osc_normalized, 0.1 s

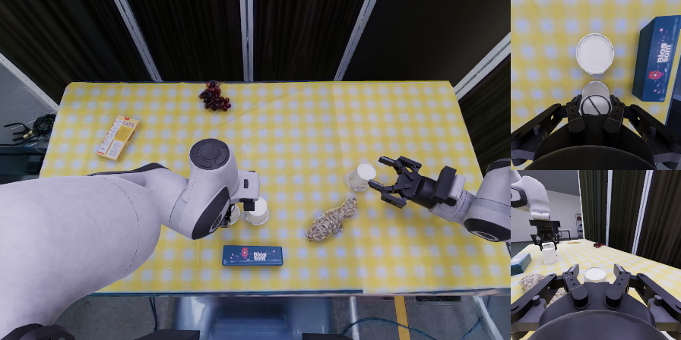R 513 -339 98, 49 86 -12, 87 -50 -1, 72. L 411 74 55, -2 -1 -100, -100 -1 3, 58. Camera 197 -3 835, 39 0 -92, 2 -100 1

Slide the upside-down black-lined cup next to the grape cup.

[0.000, 0.000, 0.000, 0.000, 0.000, 0.000, -0.70, 0.001, 0.000, -0.008, 0.000, 0.000, 0.000, -0.40]
